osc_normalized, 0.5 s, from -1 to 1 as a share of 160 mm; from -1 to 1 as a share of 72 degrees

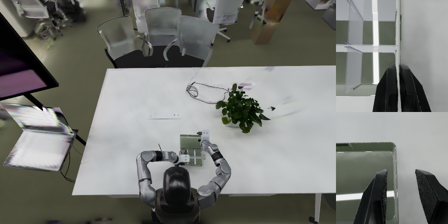R 407 -208 69, 62 -5 -78, -7 -100 1, 30. L 235 -67 54, -3 -56 -83, -100 5 1, 2. Camera -89 29 1192, 55 1 -83, 0 -100 -2

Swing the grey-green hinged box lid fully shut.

[0.013, 0.022, -0.118, 0.000, 0.002, 0.002, 0.26, 0.000, 0.000, 0.000, -0.001, -0.002, 0.001, 1.00]
